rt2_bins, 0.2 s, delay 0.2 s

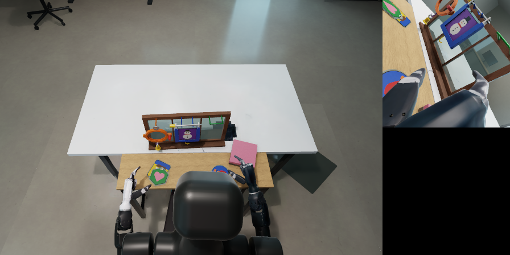R 408 -162 150, 57 81 -13, 56 -27 78, 74, tips 4 75 171, 2 162 181, -12 97 120, -32 101 120, -51 103 118. L 320 265 152, 58 -81 -5, 72 48 50, 90, tips -15 89 159, -17 189 156, 5 116 106, 20 117 104, 41 119 104. Camera -81 41 1200, 56 1 -83, 3 -100 1

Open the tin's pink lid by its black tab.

0 129 124 120 99 119 128 85 128 129 128 128 126 128 128 128 128 128 128 128 128 128 128 128 128 128 128 128 128 0 128 128 128 128 128 128 128 128 128 128 128 128 128 128 128
